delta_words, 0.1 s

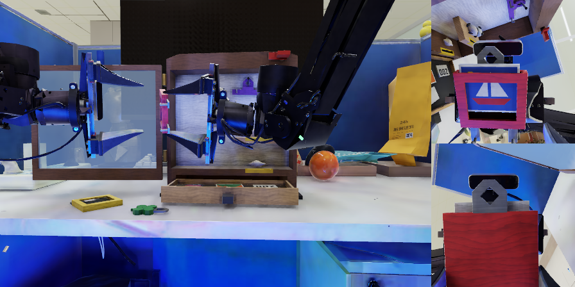R -80 -36 475, -99 -9 13, -5 95 30, 65. L -135 -43 475, 93 -1 36, 9 -96 -27, 77. Camera 124, 0 3 100, 100 0 0

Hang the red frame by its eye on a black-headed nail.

R right 2 up 2 away 3 tipnear 2 tipleft 3 close 41 L left 1 down 2 away 2 tipaway 0 open 1
